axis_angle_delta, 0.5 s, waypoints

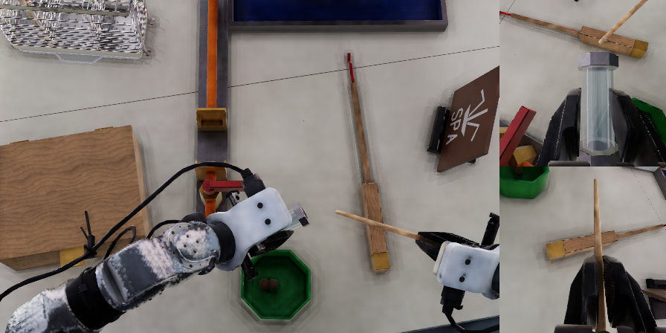R 220 -239 96, 58 58 -57, 81 -40 43, 6. L 266 -65 109, 24 -74 -62, -96 -28 -4, 23. Camera 72 8 930, 32 -5 -95, -16 -99 0

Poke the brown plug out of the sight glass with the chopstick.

right position: 6.6 4.3 -0.5; rotation: 0.41 0.15 -0.90 25.4; gripper: 0.0
left position: 8.3 3.7 1.1; rotation: 0.02 0.15 0.99 34.8; gripper: 0.0
